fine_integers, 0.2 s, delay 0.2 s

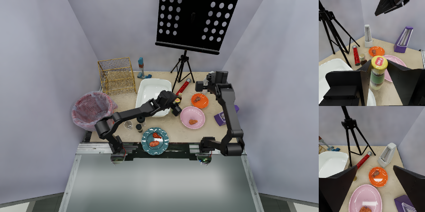R 360 -300 293, 78 1 -63, 2 -100 0, 86. L 276 -108 217, 51 -74 -44, -83 -56 -1, 28. Camera -166 13 950, 48 0 -88, 0 -100 0
36020,-29991,29263,-28279,-202,-13485,8593,27641,-10840,21665,20472,-10872,12791,2788

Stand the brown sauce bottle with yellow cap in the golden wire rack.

36009,-29989,29285,-28264,-218,-13501,8600,31565,-5580,29201,21436,-9568,13546,0
